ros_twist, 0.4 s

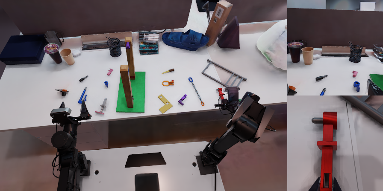R 294 -471 16, 70 -2 -71, -3 -100 -1, 12. L 247 309 200, 99 0 12, -1 -100 9, 88. Camera -145 8 863, 52 -3 -85, -8 -100 -2

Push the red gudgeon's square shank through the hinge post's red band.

right_twist: {linear: {x: -0.007, y: 0.002, z: 0.015}, angular: {x: 0.00, y: 0.01, z: -0.01}}
right_gripper: {position: 0.000}
left_twist: {linear: {x: 0.000, y: 0.000, z: 0.000}, angular: {x: 0.00, y: 0.00, z: 0.00}}
left_gripper: {position: 0.088}
